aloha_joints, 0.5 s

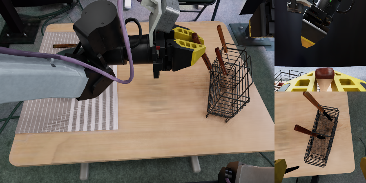R joints -23 77 97 -84 -9 -17, 263 -344 307, 46 -2 -89, -7 -100 -1, 94. L joints -46 102 59 55 49 -15, 237 -168 300, -10 -99 14, -99 11 8, 15. Camera -29 -25 558, 55 -6 -83, -7 -100 3
[-0.803, 1.773, 1.034, 0.961, 0.850, -0.254, 0.16, -0.402, 1.342, 1.692, -1.460, -0.160, -0.294, 1.00]

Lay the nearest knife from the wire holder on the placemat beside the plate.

[-0.748, 1.518, 0.736, 0.932, 0.632, -0.586, 0.13, -0.402, 1.342, 1.692, -1.460, -0.160, -0.294, 1.00]
